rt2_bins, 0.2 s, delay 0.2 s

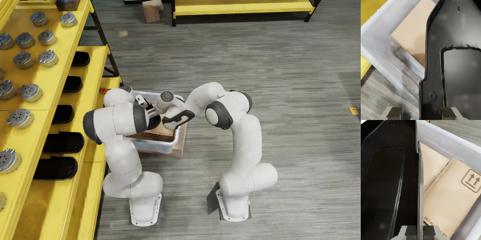R 503 174 105, 20 28 -94, 50 -85 -14, 5. L 487 325 124, 5 4 -100, 52 -85 0, 34. Camera -196 50 1261, 49 -2 -87, -5 -100 -1

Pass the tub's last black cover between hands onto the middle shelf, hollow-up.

0 128 128 128 128 128 128 255 127 128 123 127 129 129 137
